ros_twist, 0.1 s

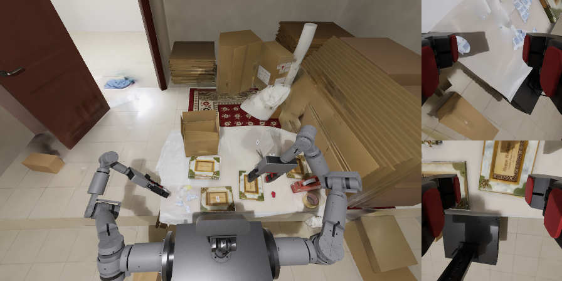R 416 -297 259, 13 16 -98, 2 -99 -15, 106. L 436 354 66, -11 -61 -78, -69 -52 50, 106. Camera -81 49 1256, 64 -4 -77, -4 -100 2

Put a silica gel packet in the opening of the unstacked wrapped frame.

right_twist: {linear: {x: 0.000, y: 0.000, z: 0.000}, angular: {x: 0.00, y: 0.00, z: 0.00}}
right_gripper: {position: 0.106}
left_twist: {linear: {x: 0.056, y: 0.072, z: -0.063}, angular: {x: -0.13, y: 0.94, z: 1.32}}
left_gripper: {position: 0.106}
